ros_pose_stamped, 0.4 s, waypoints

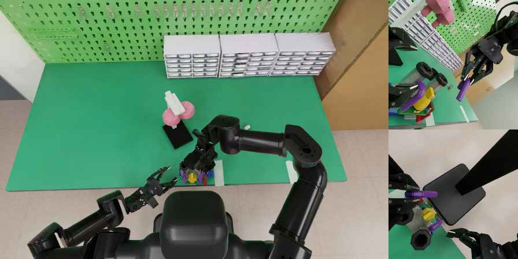R 337 -46 233, -38 6 -92, 56 81 -18, 14. L 339 99 175, 64 -77 -7, -63 -47 -61, 59. Camera 28 -7 1248, 45 0 -89, 0 -100 0
right_pose: {position: {x: 0.3367, y: -0.0457, z: 0.2335}, orientation: {x: -0.305, y: -0.932, z: 0.032, w: 0.195}}
right_gripper: {position: 0.0138}
left_pose: {position: {x: 0.3386, y: 0.0992, z: 0.1748}, orientation: {x: 0.525, y: -0.509, z: 0.678, w: 0.074}}
left_gripper: {position: 0.0592}

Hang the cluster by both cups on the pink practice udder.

right_pose: {position: {x: 0.3066, y: -0.0451, z: 0.2164}, orientation: {x: -0.136, y: -0.989, z: 0.035, w: 0.043}}
right_gripper: {position: 0.0000}
left_pose: {position: {x: 0.3593, y: 0.1307, z: 0.1276}, orientation: {x: 0.574, y: -0.564, z: 0.545, w: 0.236}}
left_gripper: {position: 0.0779}
